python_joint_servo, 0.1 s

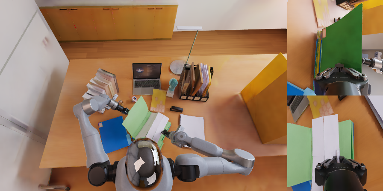R joints -49 10 -25 137 138 8 44, 323 -178 95, 43 31 -85, -48 -71 -51, 9. L joints 142 71 -41 -69 -135 33 73, 456 47 169, -30 -82 -50, -26 -43 86, 0. Camera -83 11 1361, 53 -4 -85, -6 -100 1
right.servo_j([-0.851, 0.177, -0.440, 2.395, 2.400, 0.141, 0.768])
right.gripper.move(0.009)
left.servo_j([2.479, 1.237, -0.708, -1.198, -2.360, 0.582, 1.273])
left.gripper.move(0.000)

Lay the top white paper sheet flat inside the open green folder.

right.servo_j([-0.894, 0.155, -0.475, 2.363, 2.363, 0.136, 0.719])
right.gripper.move(0.000)
